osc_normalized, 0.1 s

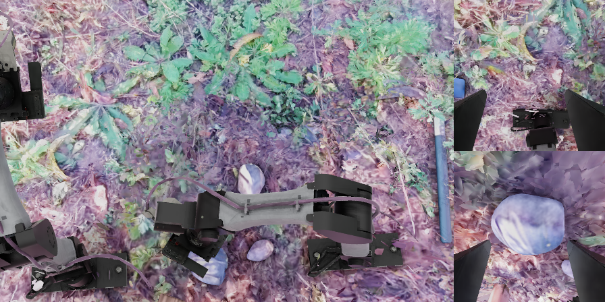R 11 23 225, -12 19 -97, 81 -54 -21, 86. L 271 360 488, 44 2 -90, 2 -100 -1, 87. Camera -184 -3 1472, 33 -3 -94, -8 -100 0

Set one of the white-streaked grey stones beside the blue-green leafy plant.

[-0.002, -0.005, -0.020, 0.000, 0.000, 0.000, -1.00, 0.000, 0.000, 0.000, 0.000, 0.000, 0.000, -1.00]
